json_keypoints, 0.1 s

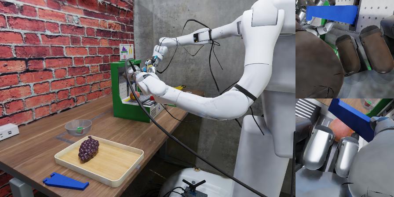R 620 14 216, 15 98 -9, 20 6 98, 26, tips -18 -139 246, -18 -176 248, -3 -137 150, 18 -140 143, 34 -152 127. L 561 87 245, 22 -83 -52, 95 7 29, 75, tips -55 123 240, -56 211 239, -19 146 142, 0 150 131, 19 159 122. Camera 42 970 418, 45 -85 -28, -88 -47 0
{"right": {"points": [601.7, -103.9, 226.7, 615.3, 12.9, 193.6, 624.3, 15.6, 238.5], "thumb": [-18.1, -139.1, 246.0], "index": [-18.0, -176.3, 248.3], "middle": [-3.4, -137.3, 150.1], "ring": [18.3, -139.8, 142.7], "little": [34.0, -151.7, 126.8]}, "left": {"points": [534.7, 185.9, 307.5, 606.4, 89.9, 259.4, 515.4, 83.2, 231.6], "thumb": [-55.1, 123.4, 240.0], "index": [-56.2, 211.3, 238.9], "middle": [-19.1, 145.7, 141.9], "ring": [-0.2, 150.4, 131.5], "little": [18.9, 159.0, 122.3]}}

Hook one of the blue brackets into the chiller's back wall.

{"right": {"points": [600.9, -104.2, 223.6, 617.1, 13.4, 203.5, 621.0, 14.5, 223.0], "thumb": [-18.3, -138.5, 246.2], "index": [-18.0, -176.4, 248.3], "ring": [18.3, -139.9, 142.7]}, "left": {"points": [534.7, 185.8, 307.5, 607.6, 89.9, 259.7, 514.2, 83.1, 231.2], "thumb": [-55.0, 123.7, 240.1], "index": [-55.9, 210.7, 239.0], "ring": [-0.1, 150.4, 131.5]}}
